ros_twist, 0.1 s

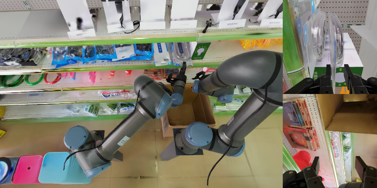R 410 -408 22, 35 45 -82, -94 13 -32, 60. L 539 -345 82, 95 -30 0, 0 0 100, 24. Camera -154 -33 953, 46 1 -89, -2 -100 -2

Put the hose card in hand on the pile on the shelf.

right_twist: {linear: {x: 0.000, y: 0.000, z: 0.000}, angular: {x: 0.00, y: 0.00, z: 0.00}}
right_gripper: {position: 0.060}
left_twist: {linear: {x: -0.003, y: 0.003, z: -0.041}, angular: {x: 0.00, y: 0.00, z: 0.00}}
left_gripper: {position: 0.000}
